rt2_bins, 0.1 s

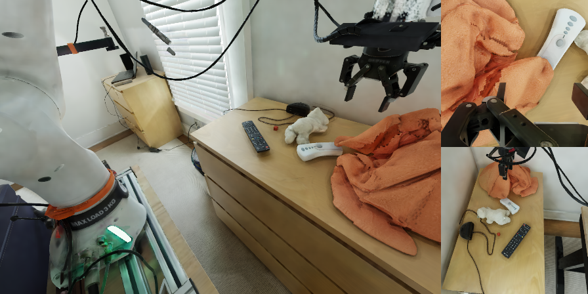R 616 -274 193, 0 1 -100, 18 98 1, 75. Camera 120 -399 427, 40 68 -61, 79 -60 -15

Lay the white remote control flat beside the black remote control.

0 126 137 122 128 128 118 36
